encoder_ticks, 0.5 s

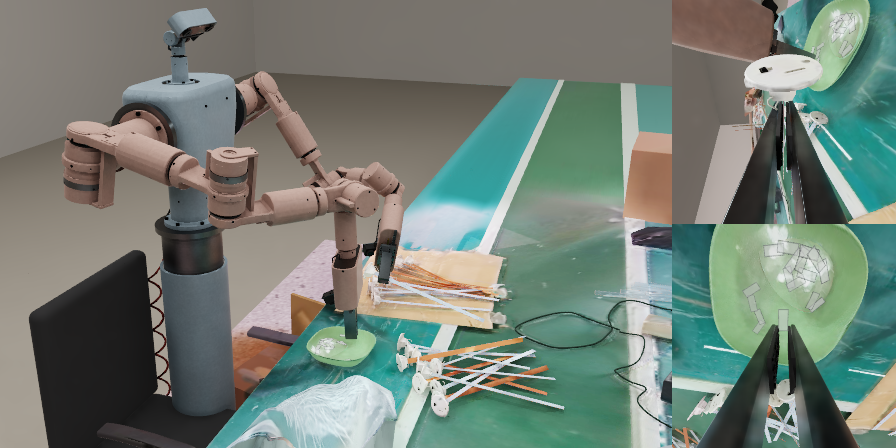R joints -11 81 7 -59 76 86 -142, 506 -197 61, 6 1 -100, -21 98 0, 7. L joints -124 -91 137 -78 -68 44 128, 541 -66 143, 18 -92 -35, -22 31 -93, 2. Camera 978 -1621 863, -32 88 -34, 94 34 0
1921,2973,2126,1376,2908,3029,427,7,638,1015,3607,1165,1269,2553,3502,2

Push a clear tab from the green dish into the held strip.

1968,2963,2146,1357,2935,3071,539,0,638,1015,3607,1165,1269,2553,3502,0
